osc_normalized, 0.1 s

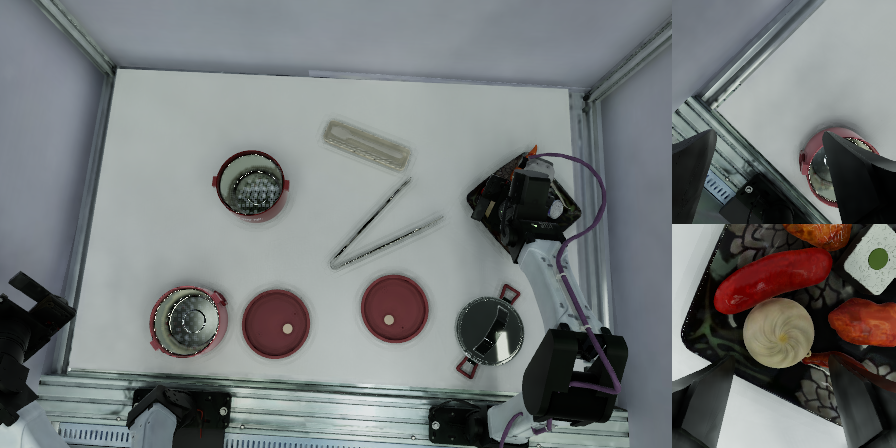R 444 -347 47, 50 -19 -84, -33 -94 2, 80. L 170 488 256, 44 46 -77, 72 -69 0, 89. Camera 197 -1 1009, 21 1 -98, 6 -100 0

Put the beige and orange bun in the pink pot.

[0.002, 0.001, -0.026, 0.002, -0.010, 0.013, -0.75, 0.000, 0.000, 0.000, 0.000, 0.000, 0.000, -1.00]
